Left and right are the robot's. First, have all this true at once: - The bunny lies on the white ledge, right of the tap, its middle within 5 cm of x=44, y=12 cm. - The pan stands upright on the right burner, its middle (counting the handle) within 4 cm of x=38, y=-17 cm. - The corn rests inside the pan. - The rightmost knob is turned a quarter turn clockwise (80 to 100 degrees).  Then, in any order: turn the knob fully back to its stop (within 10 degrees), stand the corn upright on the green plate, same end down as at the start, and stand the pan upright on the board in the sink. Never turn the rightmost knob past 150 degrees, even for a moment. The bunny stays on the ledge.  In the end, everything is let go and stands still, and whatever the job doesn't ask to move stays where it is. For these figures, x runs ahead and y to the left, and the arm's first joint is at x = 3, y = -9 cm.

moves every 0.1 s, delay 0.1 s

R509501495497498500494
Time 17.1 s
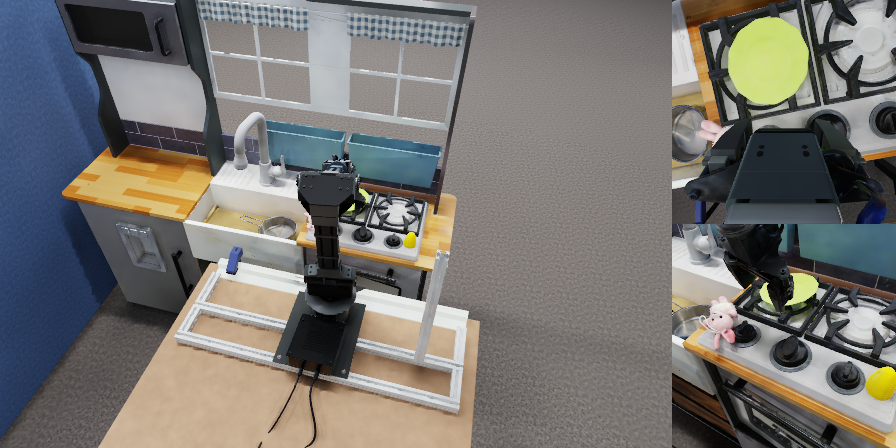C545 R510706474508595531412492546056

R517503491495496501494
R531504485491496502486
R539505481488494502488
R545504480488494502482
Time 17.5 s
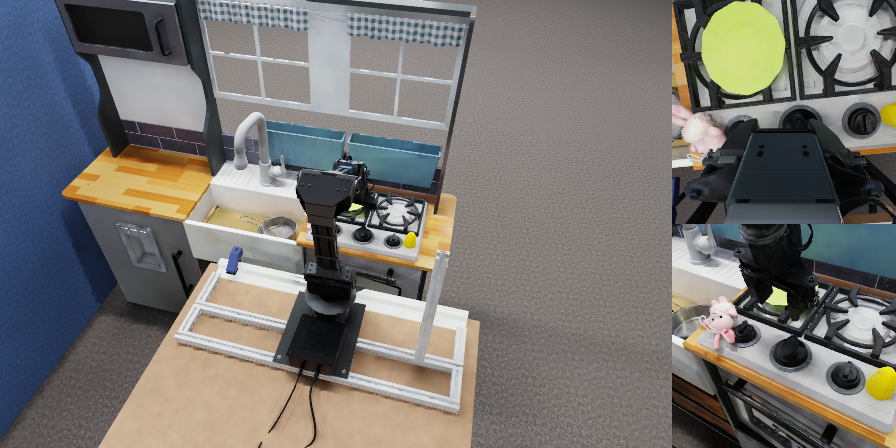C545 R518707469506597523407498536043

R546506479487494502487
R539512483489495502487
R530517487490494502492
R516521493492495502500
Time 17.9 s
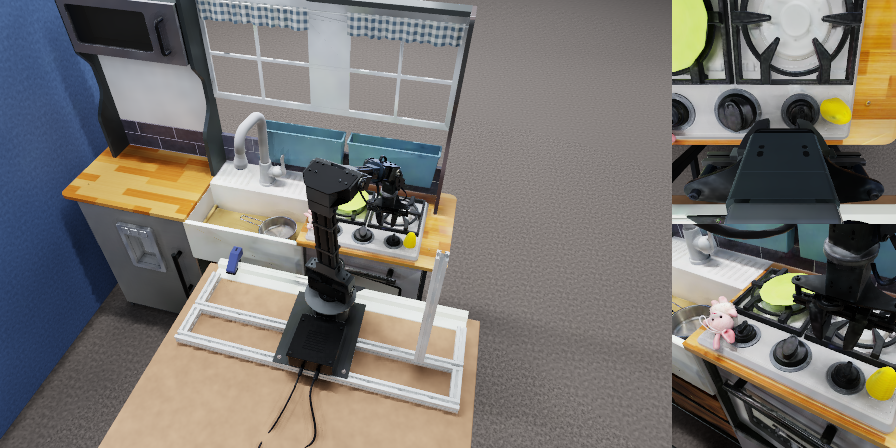C545 R535710461503600508403501525023

R509523498494497501500
R504515500496498501500
R502506500
R502501501
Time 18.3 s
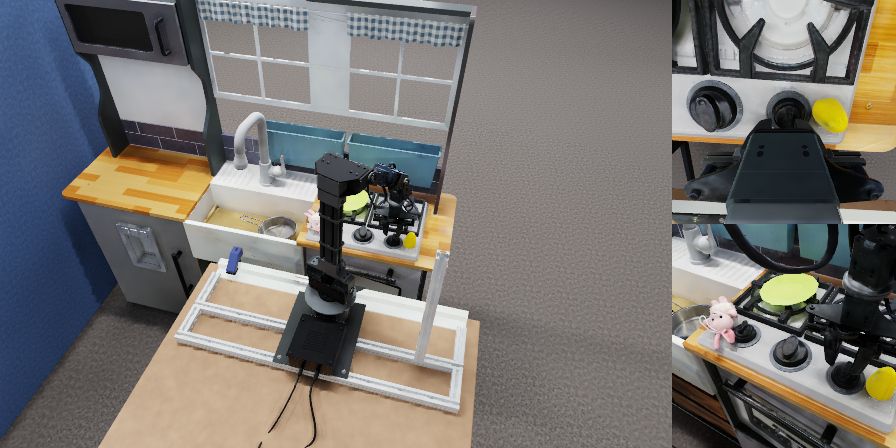C545 R537716459500600500402500520021

R503501501
R502501501
R502501501
R501501501
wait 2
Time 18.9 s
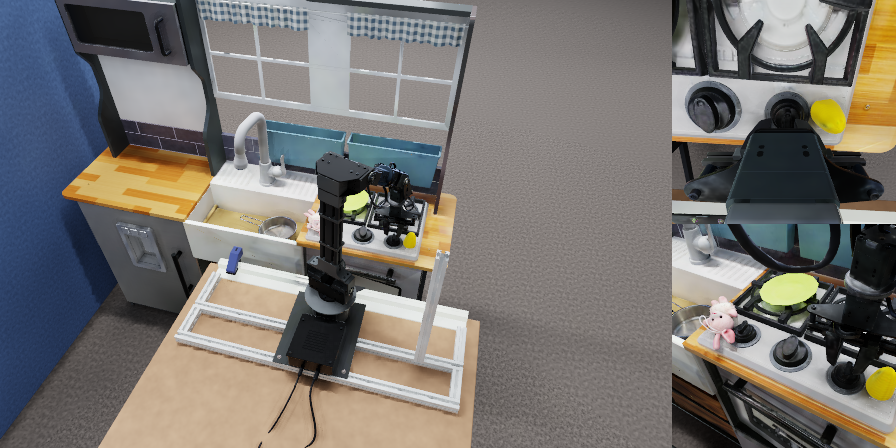C545 R538716459500600500402500520021

R501504500
R501507501
R500506500
R499506499
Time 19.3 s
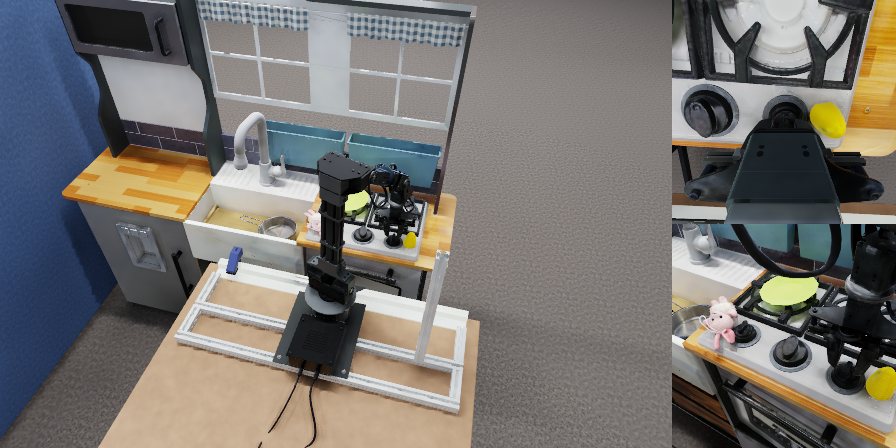C545 R538717459500600500402500520021

R499507499
R499506499
R499506499
R499508499
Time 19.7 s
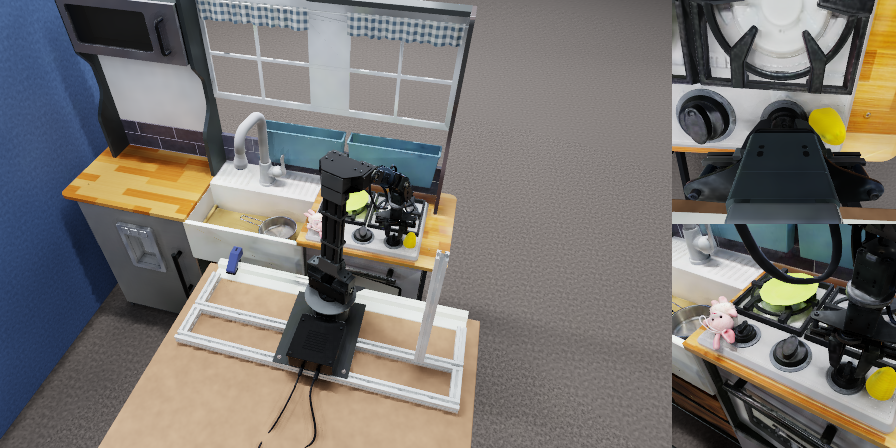C545 R539719460501600501402501520021

R498507498
R498507498
R498508498
R497508497
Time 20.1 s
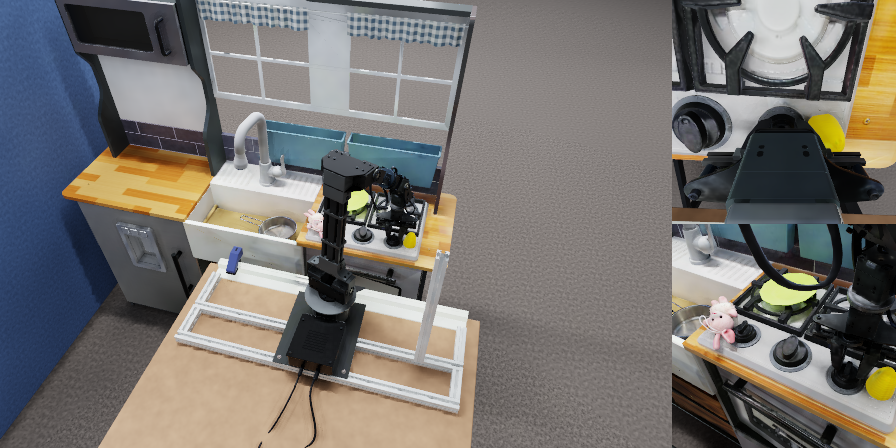C545 R539720461502600502402502520021

R500500500500500500500
hold
R499501499
R498500499
R498500498
R498499498
R498498499
R498498499
R496499496500500500479
R494499494500500500479
R496499495500500500493
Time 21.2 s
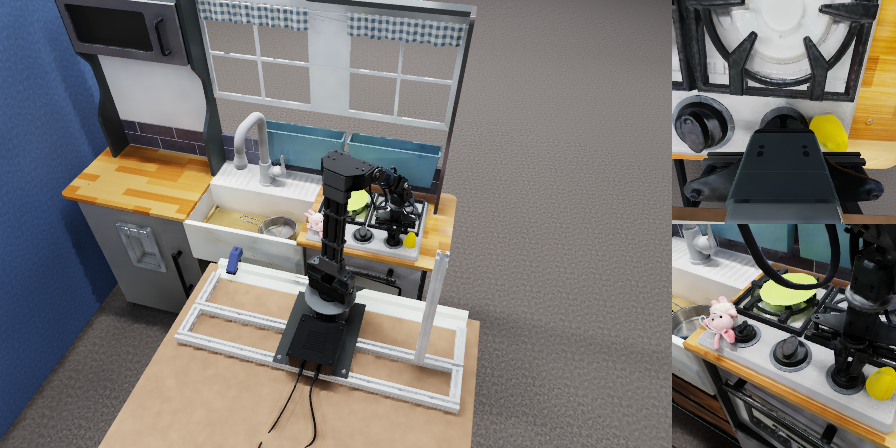C545 R539720461502600501402501520008

R497499495499500501493
R497499495499517501493
R497500495500534500493
R497499495500541501493
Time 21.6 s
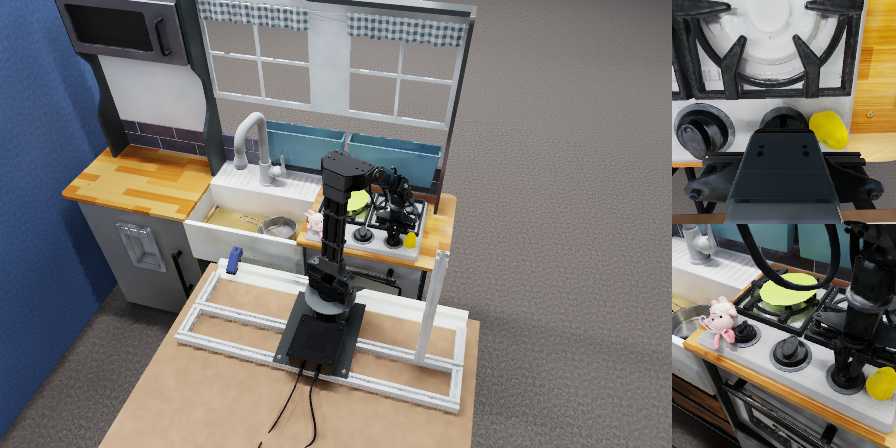C545 R539720461502600502407501536008

R497499496499543501493
R496499496499544501493
R495500496500543502493
R495499496500543502493
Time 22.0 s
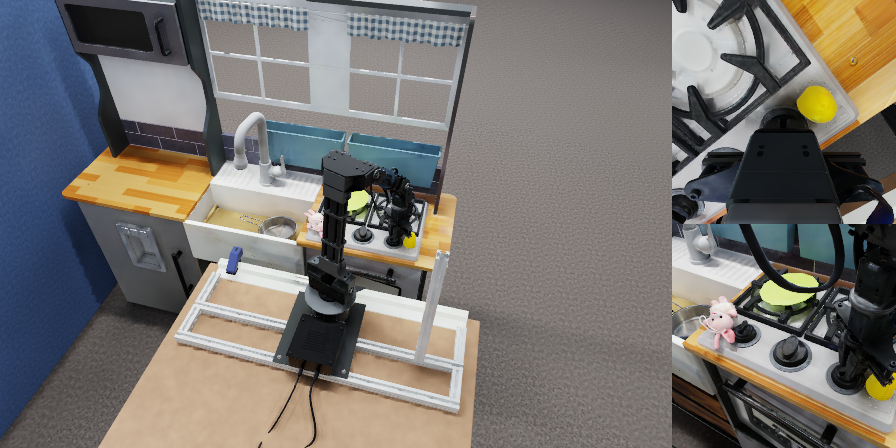C545 R540720460503600501449500586008

R496499497499544502493
R495499497500539502493
R495499498500534501493
R495499499500519501493
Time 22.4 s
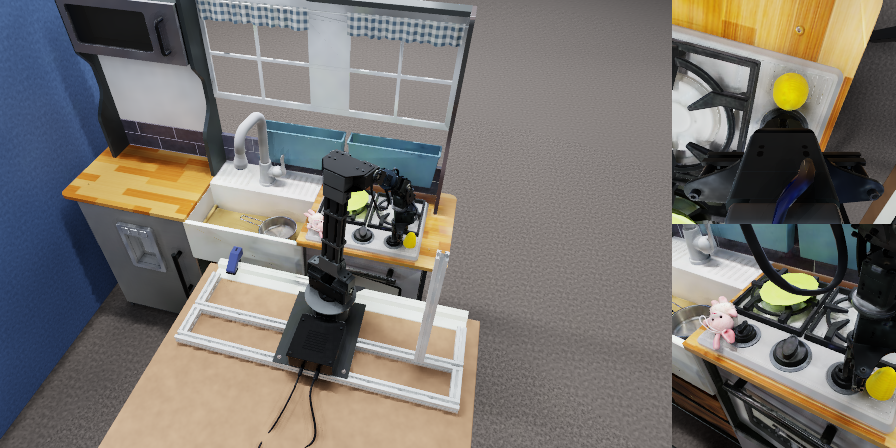C545 R540720459502600500509500600008

R495499499500504501493
R495499500
R495499500
R495499500
R495499500
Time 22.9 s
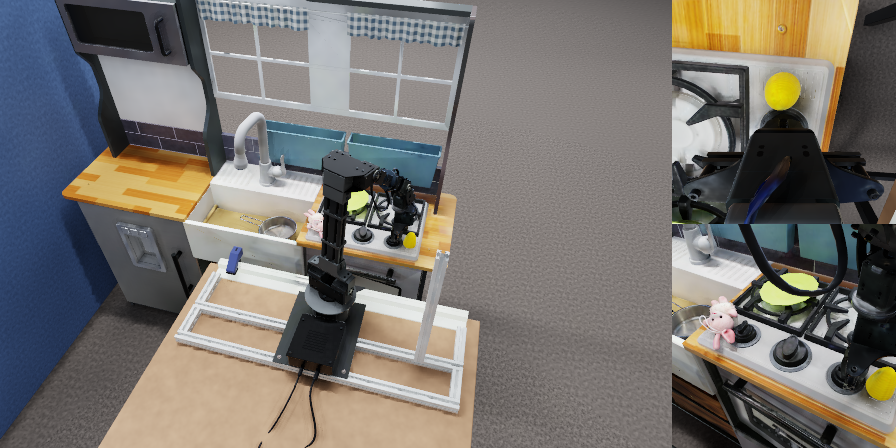C545 R540720459502600500519500598008

R496499500
R496500500
R497499500
R497500499
R498500500
R498500499500500501521
R498500500500500501521
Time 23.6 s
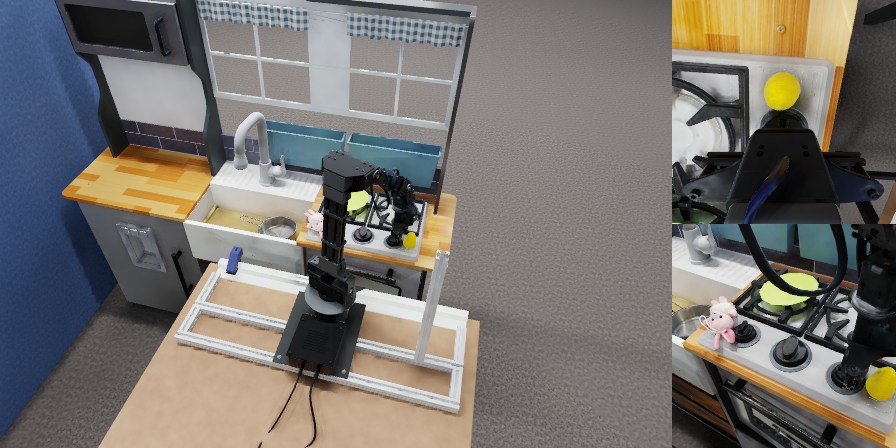C545 R539720459501600500520500598010

R499499500500499500515
R503500499
R502500499
hold
